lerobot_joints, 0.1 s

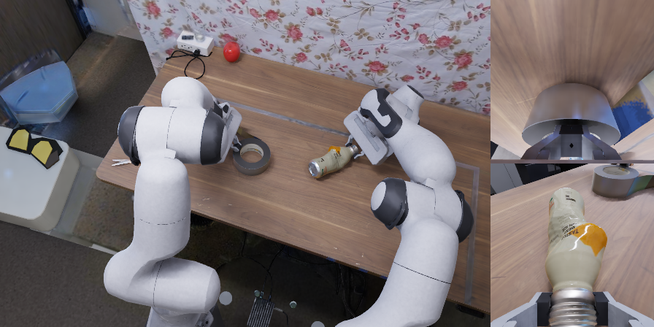R joints -2 64 12 -62 16 102 -90, 676 -102 44, -40 42 -82, 73 69 0, 36. L joints 8 33 4 -117 -54 125 9, 546 281 62, 0 -64 -76, 100 1 0, 0. Camera -143 2 1225, 47 17 -86, 33 -94 0
{"right_j1.pos": -2.3, "right_j2.pos": 63.9, "right_j3.pos": 12.3, "right_j4.pos": -62.0, "right_j5.pos": 16.3, "right_j6.pos": 102.2, "right_j7.pos": -89.8, "right_grip.pos": 46, "left_j1.pos": 8.4, "left_j2.pos": 32.8, "left_j3.pos": 4.4, "left_j4.pos": -116.8, "left_j5.pos": -53.7, "left_j6.pos": 124.6, "left_j7.pos": 8.7, "left_grip.pos": 0}

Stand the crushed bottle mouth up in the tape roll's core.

{"right_j1.pos": -2.3, "right_j2.pos": 63.9, "right_j3.pos": 12.3, "right_j4.pos": -62.0, "right_j5.pos": 16.2, "right_j6.pos": 102.2, "right_j7.pos": -89.8, "right_grip.pos": 0, "left_j1.pos": 8.4, "left_j2.pos": 33.2, "left_j3.pos": 4.4, "left_j4.pos": -116.6, "left_j5.pos": -53.7, "left_j6.pos": 124.8, "left_j7.pos": 8.8, "left_grip.pos": 0}
